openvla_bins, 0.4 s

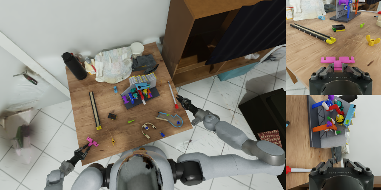R 254 13 1160, -63 -58 53, -3 -65 -76, 26. L -406 382 1199, 48 -50 72, 84 50 -21, 22. Camera 1264, -1 -36 -93

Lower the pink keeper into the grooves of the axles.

128 128 128 128 128 128 66 150 97 88 122 125 150 0
